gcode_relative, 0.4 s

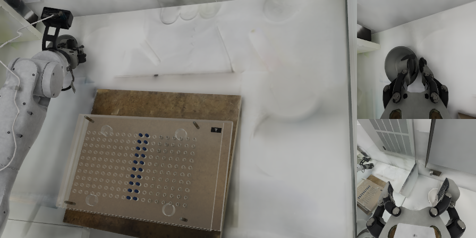R 459 -448 461, 87 37 -32, 38 -92 -3, 120. L 625 378 26, 71 18 -68, -5 -95 -30, 11. Camera 153 -199 759, 32 31 -89, 11 -95 -29

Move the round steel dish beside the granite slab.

T2 G91 G1 X0.0 Y-8.6 Z19.7 A0.0 B0.0 C0.0 S0.0
